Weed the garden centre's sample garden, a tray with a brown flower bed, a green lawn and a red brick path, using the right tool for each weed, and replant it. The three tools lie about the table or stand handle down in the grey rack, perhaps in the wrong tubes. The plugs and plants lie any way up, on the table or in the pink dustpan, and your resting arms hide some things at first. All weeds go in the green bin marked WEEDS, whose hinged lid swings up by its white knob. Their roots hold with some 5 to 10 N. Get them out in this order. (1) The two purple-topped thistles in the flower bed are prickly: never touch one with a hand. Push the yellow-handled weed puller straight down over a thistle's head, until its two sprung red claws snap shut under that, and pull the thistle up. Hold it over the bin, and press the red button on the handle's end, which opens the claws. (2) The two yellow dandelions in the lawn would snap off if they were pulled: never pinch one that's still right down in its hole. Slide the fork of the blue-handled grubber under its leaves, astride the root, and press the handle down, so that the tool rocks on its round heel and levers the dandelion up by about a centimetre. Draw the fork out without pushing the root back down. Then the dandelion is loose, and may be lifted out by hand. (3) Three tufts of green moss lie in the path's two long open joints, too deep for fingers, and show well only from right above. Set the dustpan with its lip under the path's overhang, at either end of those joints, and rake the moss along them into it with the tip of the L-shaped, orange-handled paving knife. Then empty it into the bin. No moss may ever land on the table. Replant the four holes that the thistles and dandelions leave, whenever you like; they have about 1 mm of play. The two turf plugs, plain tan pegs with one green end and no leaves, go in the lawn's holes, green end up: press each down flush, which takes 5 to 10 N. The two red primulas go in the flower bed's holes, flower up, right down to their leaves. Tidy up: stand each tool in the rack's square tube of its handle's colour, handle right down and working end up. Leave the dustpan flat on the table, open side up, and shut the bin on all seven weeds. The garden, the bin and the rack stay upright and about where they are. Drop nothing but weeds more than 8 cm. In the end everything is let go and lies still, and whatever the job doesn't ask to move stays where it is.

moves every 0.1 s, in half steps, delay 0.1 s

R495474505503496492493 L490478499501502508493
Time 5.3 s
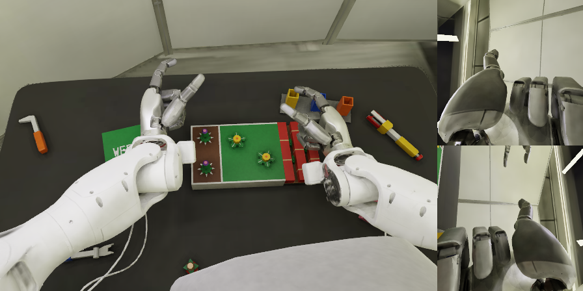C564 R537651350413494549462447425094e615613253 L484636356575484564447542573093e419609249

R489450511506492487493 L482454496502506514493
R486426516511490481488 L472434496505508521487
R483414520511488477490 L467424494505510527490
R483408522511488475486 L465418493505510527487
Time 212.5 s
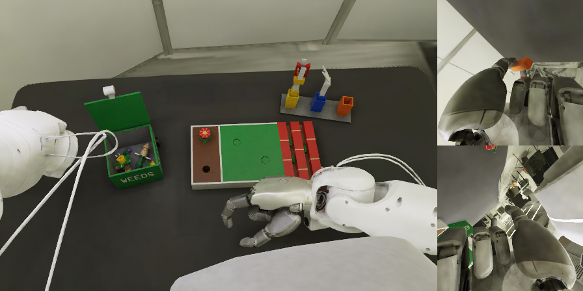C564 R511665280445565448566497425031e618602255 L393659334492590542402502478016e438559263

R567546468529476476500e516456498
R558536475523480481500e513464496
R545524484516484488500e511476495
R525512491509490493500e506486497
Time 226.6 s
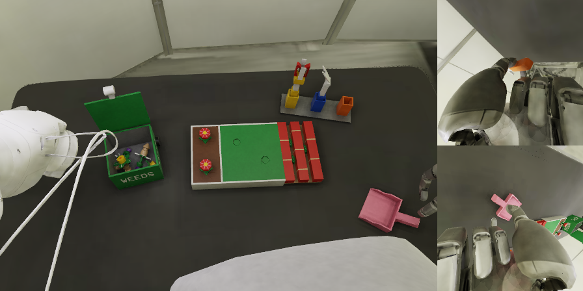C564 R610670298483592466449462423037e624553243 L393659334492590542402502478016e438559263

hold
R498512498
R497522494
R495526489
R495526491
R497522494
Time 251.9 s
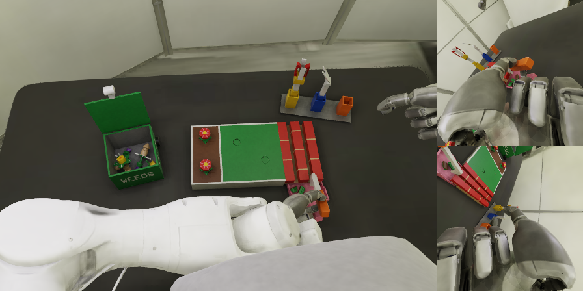C564 R581636335417554509445420474027e623555246 L553663297589512544503594467016e440606264

L484436502
L474428499
L476444501e475448505
L482460502e485448506
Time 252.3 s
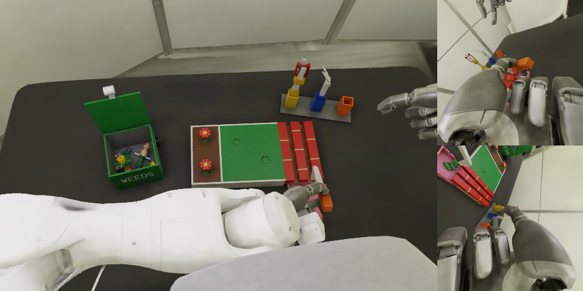C564 R581636335417554509445420474027e623555246 L549651296589512544503594467016e436601264

L490478501
L498494502
hold
hold
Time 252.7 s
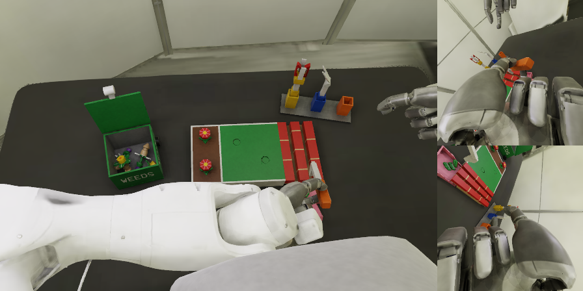C564 R581636335417554509445420474027e623555246 L548648297589512544503594467016e435596265

L500498502e498498500
L499494510504502499490e498496500
L497486520513502496490e496494499
L496478530519502494490e494492499
L495470538523502493490e494490499
L495464542527504491490e492488499
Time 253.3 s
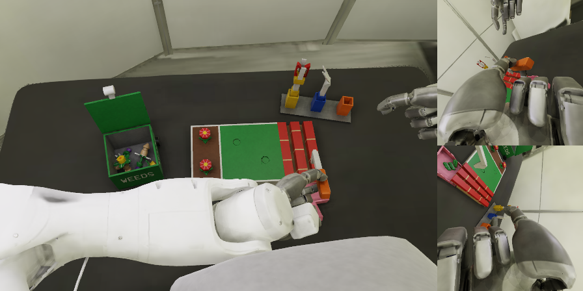C564 R581636335417554509445420474027e623555246 L547644303590503543507598480016e434594264

L494458544531508492490e490486499
L495452542535510495490e490484497
L493450537539514495490e488482496
L492448533541518495490e486480496
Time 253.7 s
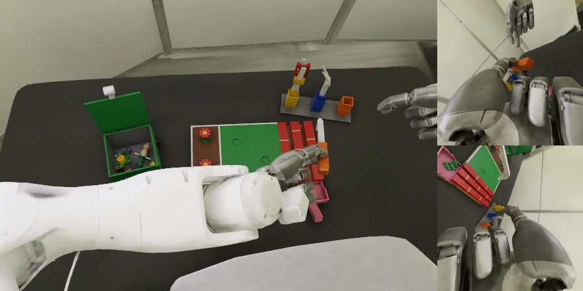C564 R581636335417554509445420474027e623555246 L546634312593487534511599506016e431591264

L489450525540520499490e487480494
L488456517542524503490e487480494
L487462508543526508490e487480494
L486472502543528512490e487480494
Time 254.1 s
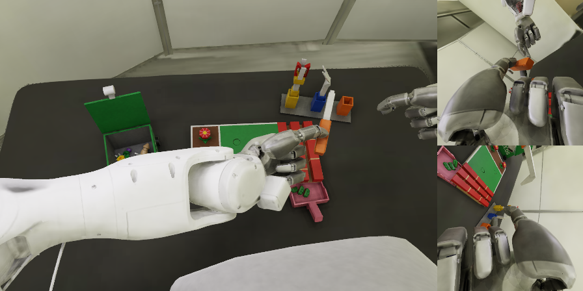C564 R581636335417554509445420474027e623555246 L544624316598482511513592536016e429587263

L482482498542532516490e487480492
L477494493540532519490e487480492
L471506492537530525490e487480492
L467514492535530529490e487480490
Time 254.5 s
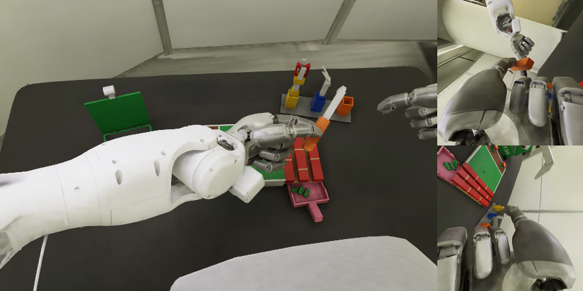C564 R581636335417554509445420474027e623555246 L539623315599498483512579560016e426582261

L462522495532528530490e487482490
L456530498528526534490e487484490
L452534500526524536490e489484491
L449534503524520533490e489486491
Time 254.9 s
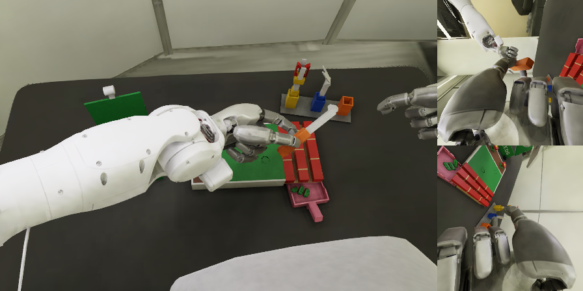C564 R581636335417554509445420474027e623555246 L530629314590528466508567574016e423579259

L447534507520516533490e489486491
L448530509516514530490e491488493
L454526510515512526490e493490493
L461520509512508520490e495492495
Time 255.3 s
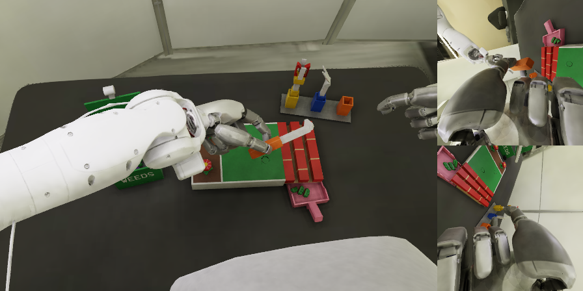C564 R581636335417554509445420474027e623555246 L519636316576552462502557582016e422576258

L471514506506506515490e495494495
L483508504503502508490e498498498
L494502501e498498498
hold
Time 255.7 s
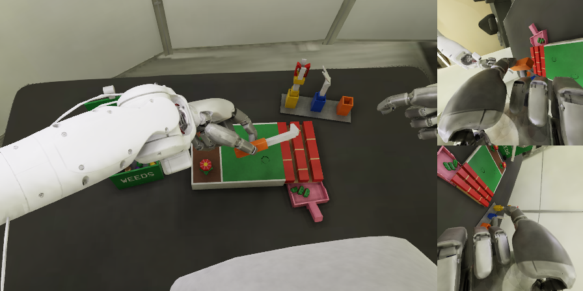C564 R581636335417554509445420474027e623555246 L514638317571558461500555584016e421576257

hold
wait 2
R492500501502496500500e500502502
R471498502506486501500e497508508
R447494503510472499500e494516515
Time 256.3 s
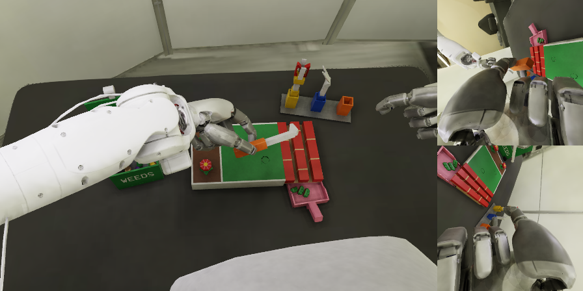C564 R578636335416554506447421470027e623557247 L514638317571558462500555584016e421575257

R427490503516460502500e493524523
R411488498520452505500e490530527
R406490492520448505500e490538529
R407490484519446507500e490544529
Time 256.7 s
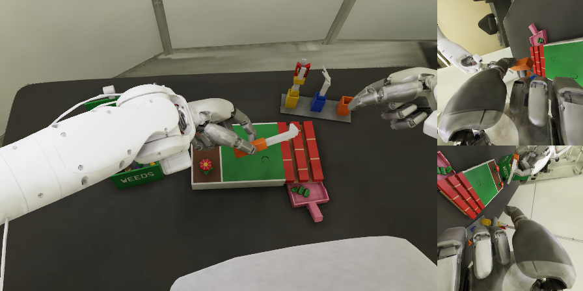C564 R560633335417553484464426443027e621563252 L514638317571558462500555584016e421575257

R412490478519446509500e490546527
R422490476519450509500e489548525
R439494474517454508500e491550519
R453496474513460508500e492548517
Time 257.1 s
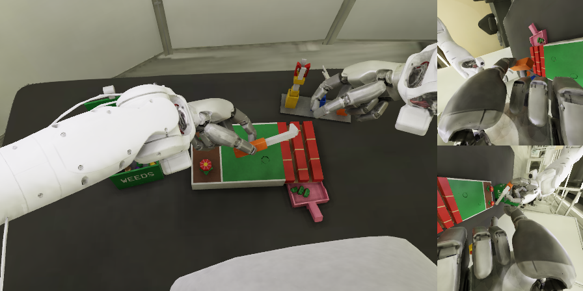C564 R543631331425553460495435424027e619573257 L514638317571558462500555584016e421575257

R465500475511466506500e492544513
R478500481509474505500e495536509
R487502488505482505500e495528505
R493502493502490502500e497516504
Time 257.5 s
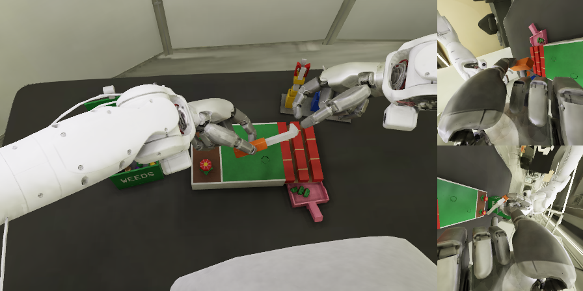C564 R538631327432553449513441421027e618580259 L514638317571558462500555584016e421575257

R497500496e500506502
hold
hold
hold
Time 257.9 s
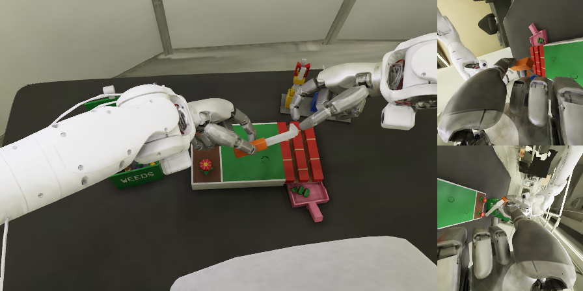C564 R537631326433553448515441421027e618582260 L514638317571558462500555584016e421575257

hold
R485514490e500504500
R457538472500500502500e498516502
R454540468499502504500e498518502
R478520483e500508500
R496504497
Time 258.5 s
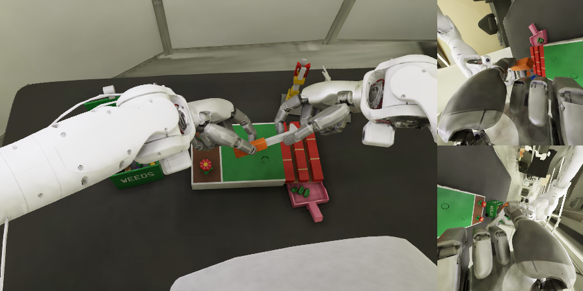C564 R530637321432552448515441421027e618584260 L514638317571558462500555584016e421575257

hold
hold
hold
R500498500500500500472
R500498500500500500472
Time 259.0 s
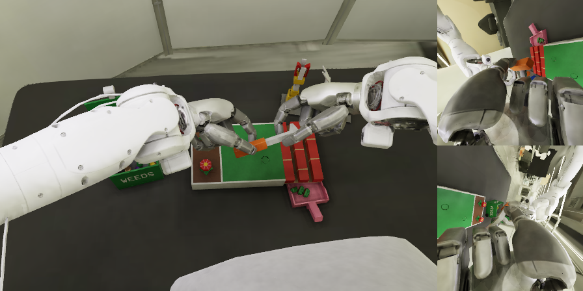C564 R530637321431551448515441421009e618584260 L514638317572558462500555584016e421575257

R502500502500500500494
R502502502500500500494
R500502500500500500494
hold
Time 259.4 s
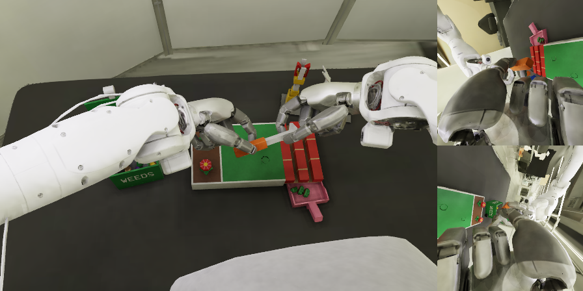C564 R530637321431551448516441421009e617584260 L514638317572558462500554584016e421575257

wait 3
L500500500500500500522
L500500500500500500522
L500500500500500500515
hold
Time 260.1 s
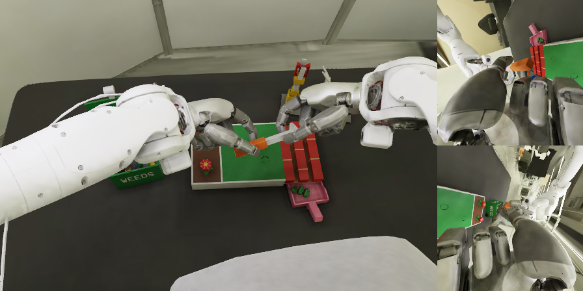C564 R530637321431551448515441421009e617584260 L514638317571558462500555584032e421575257

hold
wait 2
L483484510
L467470520
L474450515
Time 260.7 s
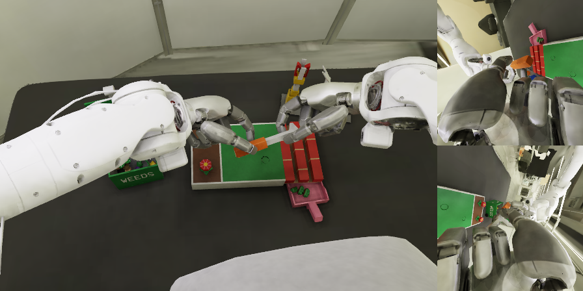C564 R530637321431551448515441421009e617584260 L510633319571559462500555584032e419573256

L487434506
L494442503
L498456502
L500478500
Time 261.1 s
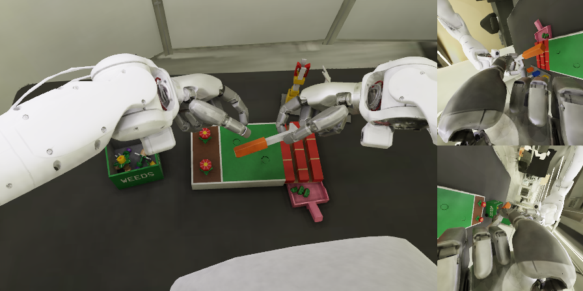C564 R530637321431551448515441421009e617584260 L509623320572558462500554584032e418570254

L500496500
hold
hold
R510510513505498491494e493492505
R542532546519496464494e478472517
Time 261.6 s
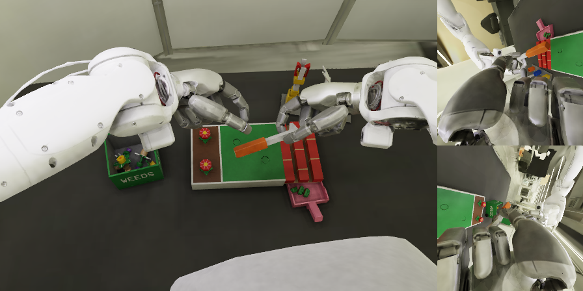C564 R533640324436558450512443419009e615581262 L509622320572559462500554584032e418569254

R580542581532494440494e462450527
R613526606538494426494e452436528
R619496604538496428494e455438520
R583480571526498453494e470458510
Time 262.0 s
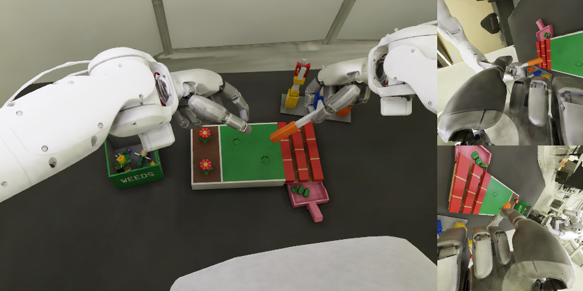C564 R556643345476592468491465407009e609573265 L509622320572559462500554584032e418569254

R531486528510500483494e487484504
R503496504
hold
hold
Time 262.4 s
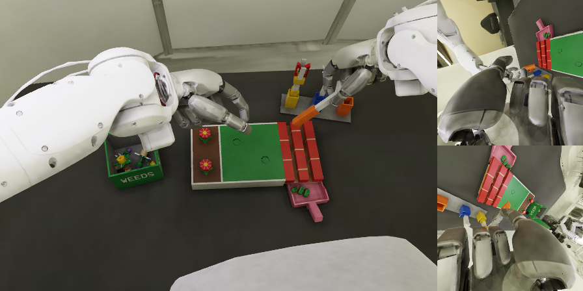C564 R559641347481594471489468406009e605570267 L509622320572559462500554584032e418569254

hold
R505504507501500494494e494502503
R523514525506498483494e482508512
R542526546510498469494e469518520
R555530560514498457494e456528527
R562530565515498449494e446534527
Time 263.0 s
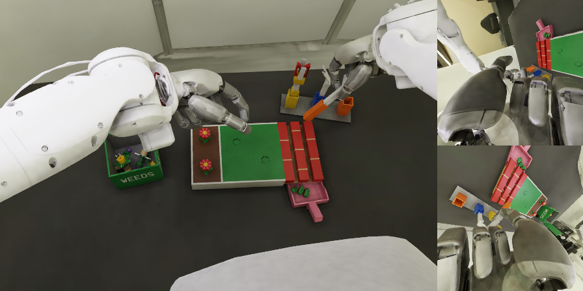C564 R570646358507598479483481403009e599574270 L509622320572559462500554584032e418569254

R568524565513500447494e442538527
R563516557513500449494e443540523
R551508541510502455494e450536516
R539504527507502465494e460528511
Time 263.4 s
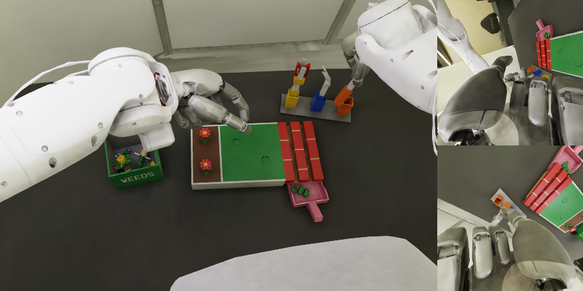C564 R582648369539591487478495403009e590580274 L509622320572559462500554584032e418569254

R522502515505502480494e475518505
R507502505501500494494e492506503
hold
hold
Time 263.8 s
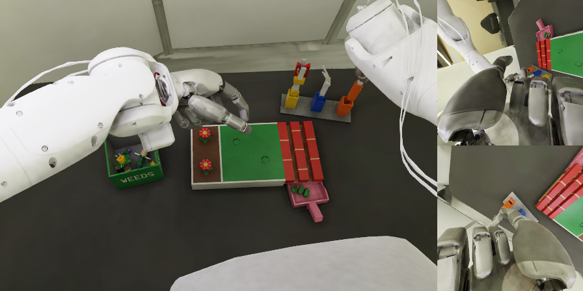C564 R585648370546588488478498403009e586583275 L509622320572559462500554584032e418569254

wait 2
R498502500
R496504499502500500494
R496506499
R496508499501500504494
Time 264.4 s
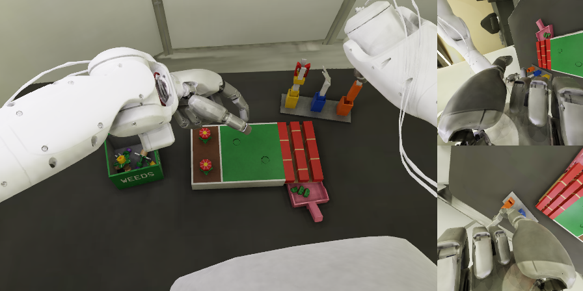C564 R584649370546588488478499402009e586583275 L509622320572559462500554584032e418569254

R496508499
R500508500
R500508500
R500508500
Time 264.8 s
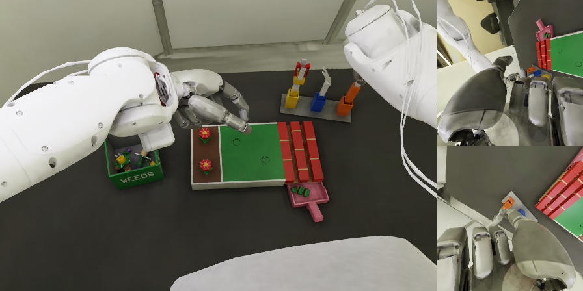C564 R584651370545589489478499402009e586584275 L509622320572559462500554584032e418569254

R500506500
R498506500
R498506500
R500508500
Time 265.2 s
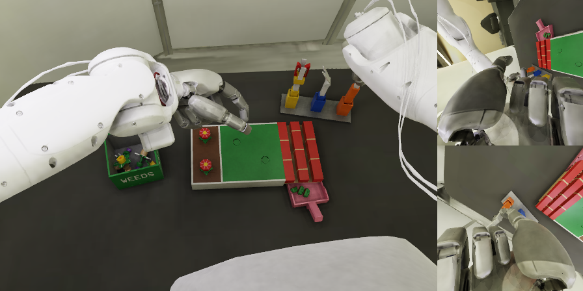C564 R584652370545589489478499402009e586585275 L509622320572559462500554584032e418569254

R500508500
R498506500
hold
hold
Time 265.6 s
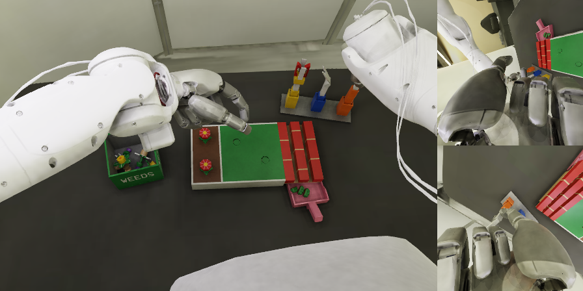C564 R584653370545589489478499403009e585586275 L509622320572559462500554584032e418569254

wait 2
R500512500
R500524500
R500520500
R500520500
R500526500
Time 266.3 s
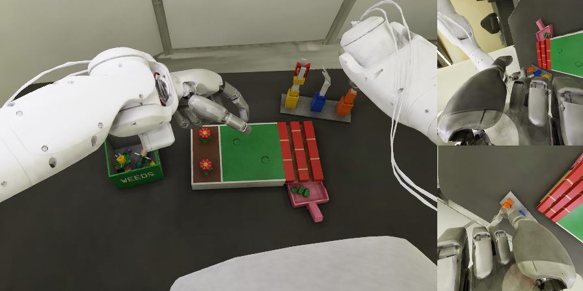C564 R584657370545589489478499403009e584588275 L509622320572559462500554584032e418569254

R500518500
R500514500
R500516500
R500510500498498498524
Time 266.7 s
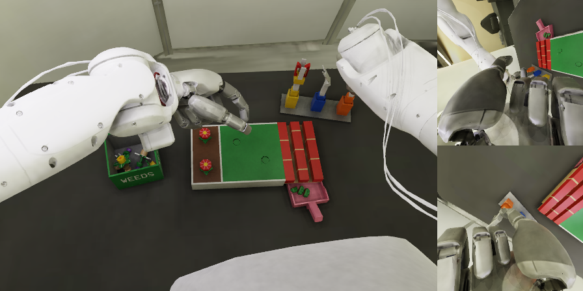C564 R584661371545589489478499403009e582591276 L509622320572559462500554584032e418569254

R500502500498498498524
R500500498500500500516
hold
hold
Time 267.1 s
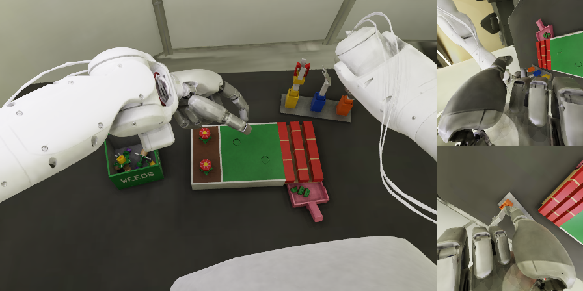C564 R584662370545588489479499402027e582591276 L509622320572559462500554584032e418569254

hold
hold
R488478502
R477456505
R479438505
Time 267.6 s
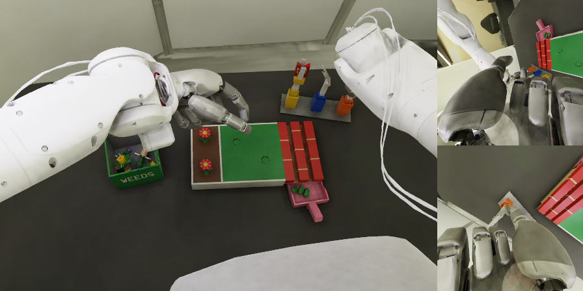C564 R582657371545588489478499402027e582588276 L509622320572559462500554584032e418569254

R488430502
R496414501
R500402502
R502420502
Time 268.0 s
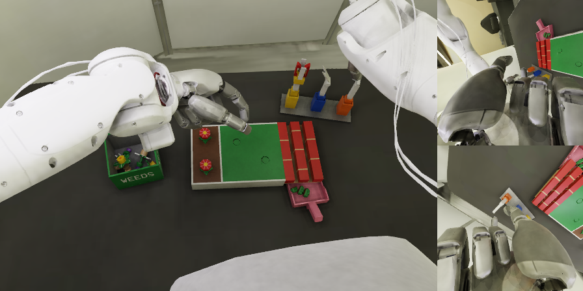C564 R580639371545588489478499402027e584580276 L509622320572559462500554584032e418569254

R500444500
R500472498
R502494500
hold
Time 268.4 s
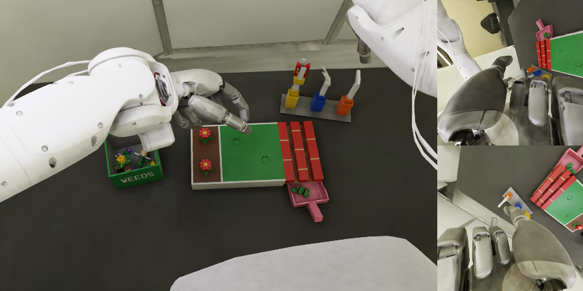C564 R580632371545589489478499402027e585575275 L509622320572559462500554584032e418569254

hold
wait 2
L500502500502502502500e502500502
L504510501503504504500e505502505
L508522503509506507500e509506509
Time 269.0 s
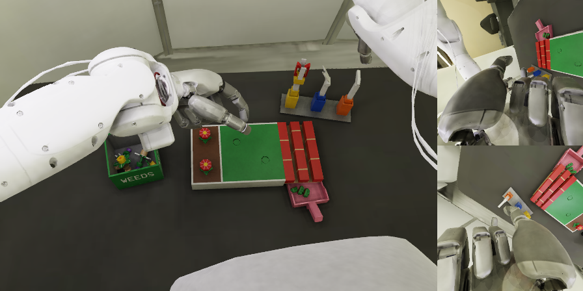C564 R580632371545589489478499402027e585575275 L509623320570560462500554584032e419570254

L512532504513510508500e511510511
L516538502515512510500e516514516
L522546503519514513500e520518519
L526552501522518513500e523522521
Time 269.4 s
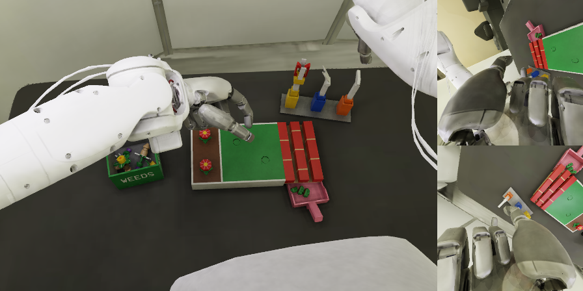C564 R580632371545588489478499402027e585575275 L512632321561570464504543590032e422573257

L529556498524522515500e525524521
L533558496526526516500e529528522
L539558493528530514500e531530522
L544560490529532512500e532532520
